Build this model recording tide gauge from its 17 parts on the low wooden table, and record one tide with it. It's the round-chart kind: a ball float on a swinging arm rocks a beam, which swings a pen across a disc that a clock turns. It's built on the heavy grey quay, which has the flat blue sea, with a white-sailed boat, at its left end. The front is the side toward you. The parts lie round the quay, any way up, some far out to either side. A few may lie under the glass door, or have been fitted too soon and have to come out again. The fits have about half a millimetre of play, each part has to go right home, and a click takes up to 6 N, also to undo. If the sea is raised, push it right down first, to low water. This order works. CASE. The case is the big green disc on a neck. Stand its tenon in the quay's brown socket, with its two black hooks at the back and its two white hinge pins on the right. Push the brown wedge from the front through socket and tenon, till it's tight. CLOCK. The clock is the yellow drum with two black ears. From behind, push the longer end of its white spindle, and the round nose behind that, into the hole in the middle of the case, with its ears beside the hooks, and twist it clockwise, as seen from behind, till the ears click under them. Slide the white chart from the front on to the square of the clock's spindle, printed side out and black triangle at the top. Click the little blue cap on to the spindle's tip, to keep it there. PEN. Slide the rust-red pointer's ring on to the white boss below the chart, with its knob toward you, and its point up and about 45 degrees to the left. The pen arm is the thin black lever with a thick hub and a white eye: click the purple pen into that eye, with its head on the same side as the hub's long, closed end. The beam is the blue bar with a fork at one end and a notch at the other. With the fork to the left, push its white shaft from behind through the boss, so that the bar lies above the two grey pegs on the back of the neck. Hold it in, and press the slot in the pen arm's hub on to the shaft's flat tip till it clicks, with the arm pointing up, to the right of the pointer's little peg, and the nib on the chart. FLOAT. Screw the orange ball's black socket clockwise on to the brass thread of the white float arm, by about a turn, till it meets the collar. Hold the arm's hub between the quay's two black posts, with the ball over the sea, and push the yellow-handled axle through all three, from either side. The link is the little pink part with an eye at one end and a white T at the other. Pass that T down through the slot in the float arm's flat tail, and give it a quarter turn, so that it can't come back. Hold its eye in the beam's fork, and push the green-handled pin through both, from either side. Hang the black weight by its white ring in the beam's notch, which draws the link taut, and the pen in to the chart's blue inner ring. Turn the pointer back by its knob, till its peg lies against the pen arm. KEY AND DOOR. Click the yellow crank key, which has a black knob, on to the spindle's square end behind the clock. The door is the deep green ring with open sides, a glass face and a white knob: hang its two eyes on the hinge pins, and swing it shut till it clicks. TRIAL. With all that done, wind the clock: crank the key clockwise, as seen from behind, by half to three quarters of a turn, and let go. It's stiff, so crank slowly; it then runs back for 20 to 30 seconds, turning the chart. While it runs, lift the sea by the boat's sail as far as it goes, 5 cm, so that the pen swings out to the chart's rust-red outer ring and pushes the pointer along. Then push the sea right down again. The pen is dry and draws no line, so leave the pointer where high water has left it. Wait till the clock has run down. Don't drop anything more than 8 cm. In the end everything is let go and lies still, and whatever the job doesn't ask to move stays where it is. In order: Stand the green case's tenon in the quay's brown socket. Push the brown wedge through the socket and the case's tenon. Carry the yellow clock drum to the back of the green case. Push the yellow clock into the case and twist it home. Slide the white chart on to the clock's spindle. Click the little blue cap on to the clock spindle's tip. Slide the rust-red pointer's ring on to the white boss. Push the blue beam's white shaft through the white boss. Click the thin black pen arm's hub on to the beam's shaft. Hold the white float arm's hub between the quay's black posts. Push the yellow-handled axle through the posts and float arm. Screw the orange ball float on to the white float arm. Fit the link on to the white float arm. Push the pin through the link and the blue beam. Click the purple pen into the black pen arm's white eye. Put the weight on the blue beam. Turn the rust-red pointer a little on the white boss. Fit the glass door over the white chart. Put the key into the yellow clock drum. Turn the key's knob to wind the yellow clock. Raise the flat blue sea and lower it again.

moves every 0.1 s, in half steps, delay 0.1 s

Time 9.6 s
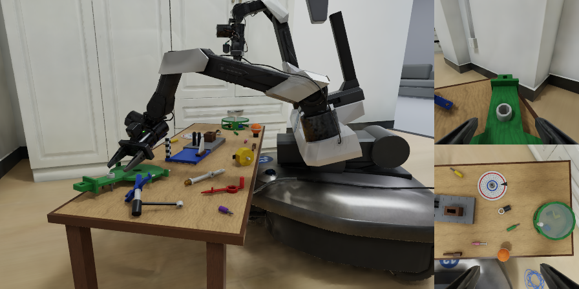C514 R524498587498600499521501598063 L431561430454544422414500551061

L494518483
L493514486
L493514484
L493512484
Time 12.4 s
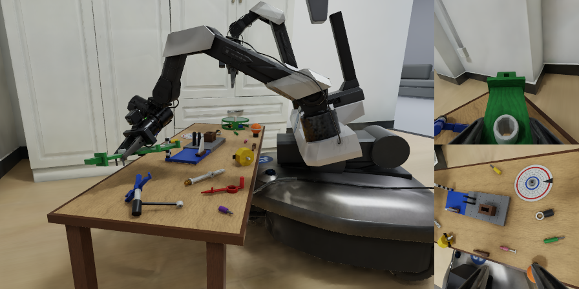C514 R517514575493592462505539592044 L436551429451549428427523565044

R485574473467492502492 L513454553490528477490
R486576471468492500494 L516458552490528477490
R486576471466490499492 L518462552490530477490
R487578469466488499495 L515464553488530476490
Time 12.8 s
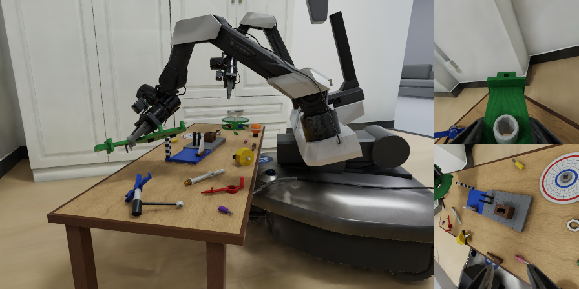C514 R513526568493580440495560580034 L439544438447553434447540574044

R486580471466490499500 L515466553487530478490
R485580468466490499500 L515468553487530478490
R485580468466490499500 L515468553489530478490
R485580468465488501500 L515468553489530478490
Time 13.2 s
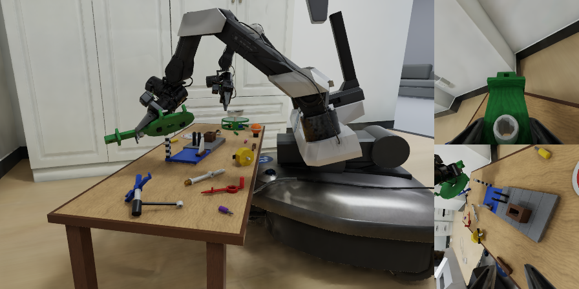C514 R510537561496563422485577562031 L442540447444557440471555578044

R486582464466488499500 L515466555488532480490
R490582461465488497500 L515468553487532480490
R492582460465486497500 L518472552487532480490
R492584460465486497500 L518474552487532480490
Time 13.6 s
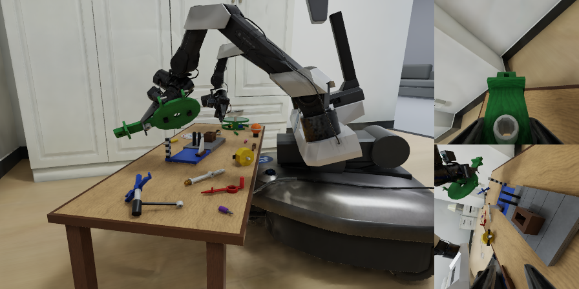C514 R506548554501542409476588540031 L446535457441560446498565576044

R497564475479492494500 L518474552486532481490
R506544490493498491500 L518472552486532481490
R508516497 L520474553488532482490
L520474553488534482490
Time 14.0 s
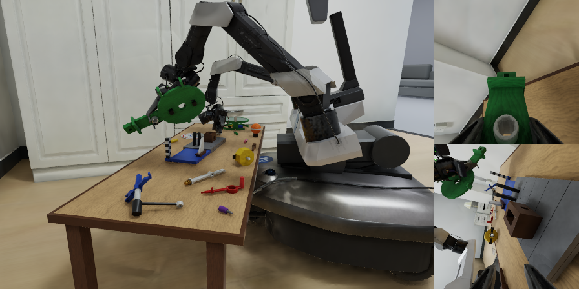C514 R505558550506530405477593528031 L449532466439564453524571566044

L520476551485534483490
L520476551485534483490
L521478549485534483490
L523478550486534486490
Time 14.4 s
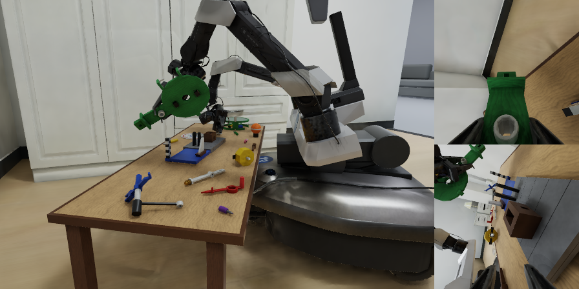C514 R505558550506530405477593528031 L453529475438567460547573550044

L515484532492520493490
L514486529492518493490
L512486529491522490490
L513488531491522490490
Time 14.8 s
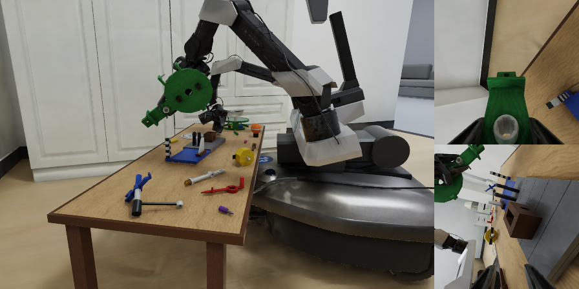C514 R505558550506530405477593528031 L456527481437569465559572536044

L510490519495514496490
L509490516494512498490
L509492516493512495490
L510490519493512495490
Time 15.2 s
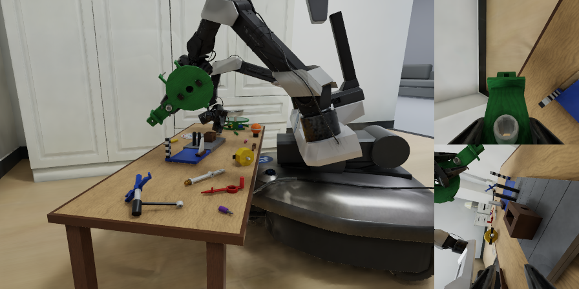C514 R505558550506530405476593528031 L458526484437571468566571527044

L508492518495512496490
L510494517495512496490
L509494516493512495490
L506494513495510496490
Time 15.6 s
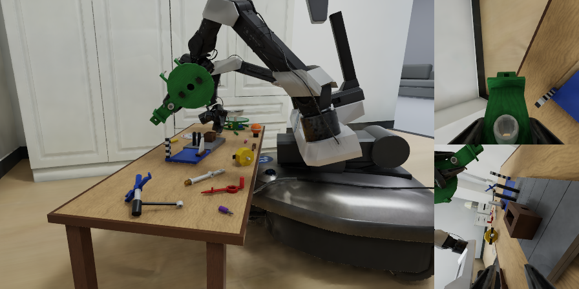C514 R505558550506530405476593528031 L460526487437571470569569519044

L503496508
L503496503
L503496503
L503496503
L501496503
L501496503
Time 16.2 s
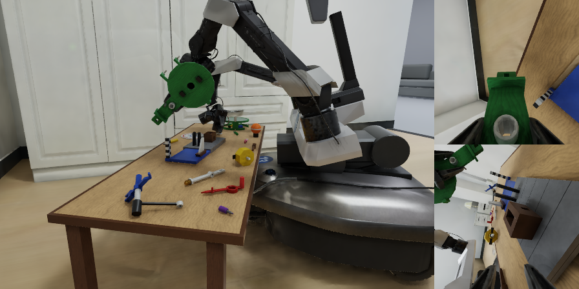C514 R505558550506530405476593528031 L460526488437572471571569516044

hold
hold
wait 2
L509496516493514495490
L520494532487528490490
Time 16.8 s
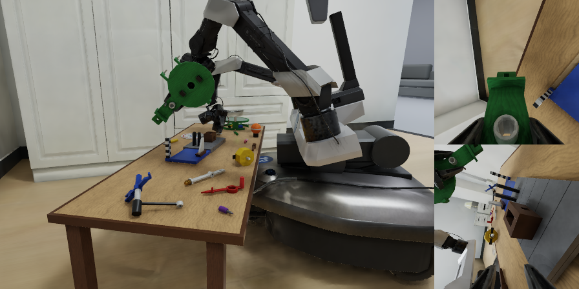C514 R505558550506530405476593528031 L460525489437572471572568514044

L525494545486534488490
L527494545486534486490
L527496545486534488490
L528496543486534488490
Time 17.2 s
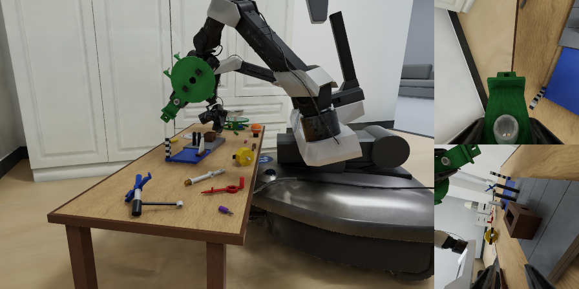C514 R505558550506530405476593528031 L465523496437574478577563489044

L528498543486534488490
L528498543485536490490
L529500542485536490490
L529500540485536490490
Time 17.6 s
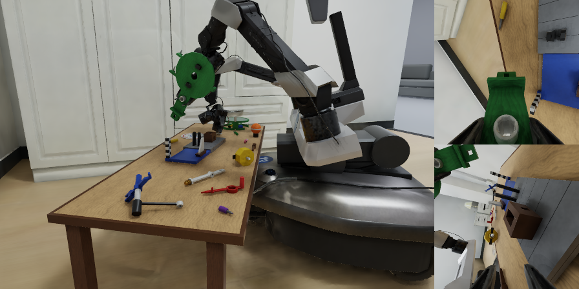C514 R505558550506530405476593528031 L470522504438577485576554463044

L527500541485536490490
L529500542484534491490
L529502540486534492490
L531504540486536492490
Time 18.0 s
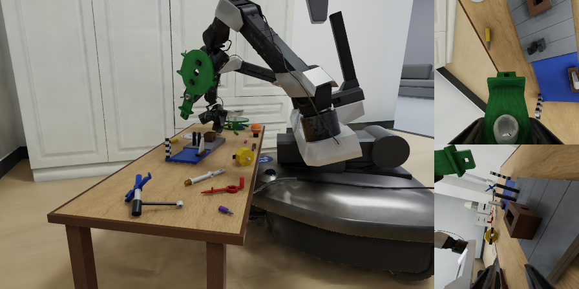C514 R505558550506530405476593528031 L475521511439579491566544439044

L530504538486536492490
L530502538486536492490
L528504537485536494490
L528506537485536494490
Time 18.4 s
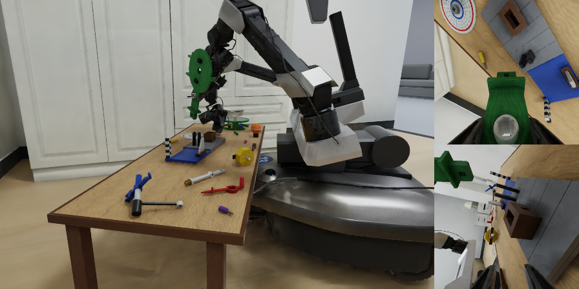C514 R505558550506530405476593528031 L480521518442581498549533420044

L531508536485538494490
L529508535487538495490
L529508535487536495490
L526508536488536497490
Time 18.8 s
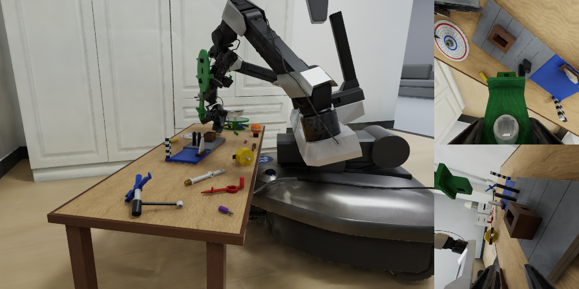C514 R505558550506530405476593528031 L485521524445583504526522406044

L526512536488536497490
L527514535488536497490
L525516536488536497490
L522518537490536498490
